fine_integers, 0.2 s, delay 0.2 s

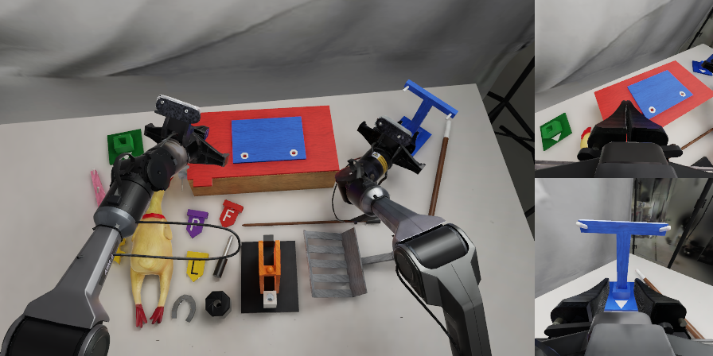R 566 -328 93, 66 -71 -24, -73 -68 0, 37. L 534 119 202, 70 -37 -61, -47 -88 -1, 0. Camera 94 30 899, 43 -4 -90, -9 -100 0
56568,-32784,9294,19666,-8573,15382,3699,53372,11914,20168,25719,-6522,12631,0

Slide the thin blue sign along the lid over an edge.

56560,-32802,9480,19637,-8610,15409,3852,55390,9532,17018,25610,-7084,12125,0
